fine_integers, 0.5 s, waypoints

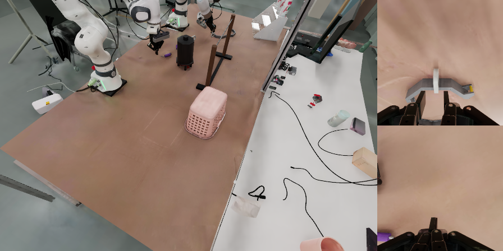R 171 -192 142, 0 -1 -100, -39 -92 1, 0. L 352 506 69, 25 46 -85, -88 48 0, 30. Camera 861 -1149 871, -22 54 -81, 89 44 6
17146,-19162,14154,30706,-6245,-48,0,35161,50579,6918,-13478,22681,3851,3012

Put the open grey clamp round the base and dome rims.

17358,-20542,14648,30427,-7790,-23,0,35149,50593,6927,-13464,22674,3854,2989
